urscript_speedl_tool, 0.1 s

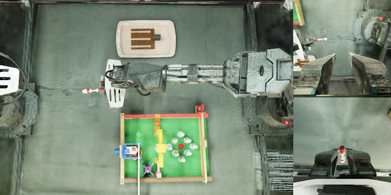R -139 798 177, -48 88 -1, 6 3 -100, 10. L -297 519 115, -1 100 1, -100 -1 -1, 24. Camera 858, 2 98 18, 100 -2 0

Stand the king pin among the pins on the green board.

speedl(in_tool([-0.014, 0.101, -0.150, 0.04, 0.30, -0.63]), a=5) # right
rq_move(255) # right
speedl(in_tool([0.000, 0.000, 0.000, 0.00, 0.00, 0.00]), a=5) # left
rq_move(136) # left
